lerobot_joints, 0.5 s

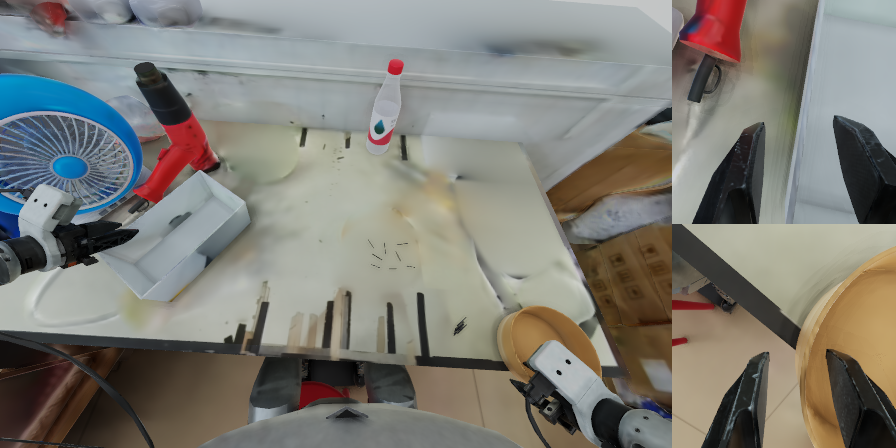R joints 57 -35 -31 -29 0 19 53, 49 -314 35, 35 11 -93, 57 -82 12, 32. L joints -32 80 -45 52 -63 0 -58, 304 380 80, 66 -33 -67, -43 -90 3, 36. Camera 101 12 473, 47 -5 -88, -3 -100 4
{"right_j1.pos": 57.0, "right_j2.pos": -34.8, "right_j3.pos": -30.7, "right_j4.pos": -28.9, "right_j5.pos": -0.5, "right_j6.pos": 19.1, "right_j7.pos": 52.8, "right_grip.pos": 39, "left_j1.pos": -31.8, "left_j2.pos": 79.6, "left_j3.pos": -44.9, "left_j4.pos": 52.0, "left_j5.pos": -63.4, "left_j6.pos": 0.1, "left_j7.pos": -58.1, "left_grip.pos": 44}

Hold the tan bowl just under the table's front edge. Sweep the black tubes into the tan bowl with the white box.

{"right_j1.pos": 56.0, "right_j2.pos": -34.8, "right_j3.pos": -29.4, "right_j4.pos": -28.3, "right_j5.pos": -1.2, "right_j6.pos": 19.3, "right_j7.pos": 52.1, "right_grip.pos": 3, "left_j1.pos": -32.8, "left_j2.pos": 78.1, "left_j3.pos": -45.7, "left_j4.pos": 53.2, "left_j5.pos": -61.7, "left_j6.pos": 0.0, "left_j7.pos": -58.4, "left_grip.pos": 0}
